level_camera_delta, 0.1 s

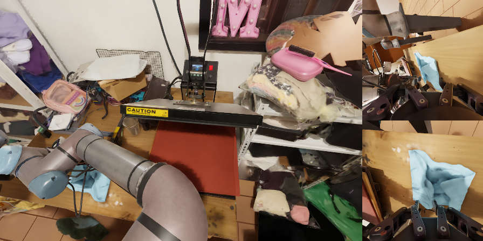R -414 677 326, 24 89 40, -97 25 3, 45. L -576 662 276, 89 43 12, -45 84 31, 74. Camera 752, -4 78 62, 100 5 0

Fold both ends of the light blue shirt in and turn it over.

R497503502501499493501 L493503500502500495501
